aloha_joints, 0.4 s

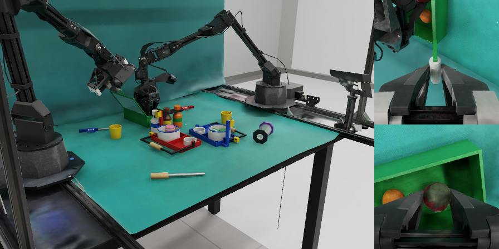R joints -26 41 -19 6 69 163, 204 2 26, -10 1 -100, -98 17 10, 27. L joints 30 -8 39 6 21 105, 213 123 150, 35 -52 -78, -7 82 -57, 11. Camera -876 703 463, 72 -60 -35, -64 -77 0
[0.527, -0.133, 0.672, 0.104, 0.358, 1.830, 0.17, -0.452, 0.718, -0.327, 0.098, 1.213, 2.837, 0.42]

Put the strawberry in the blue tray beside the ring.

[0.527, -0.133, 0.672, 0.104, 0.358, 1.830, 0.00, -0.429, 0.560, -0.359, 0.089, 1.384, 2.834, 0.32]
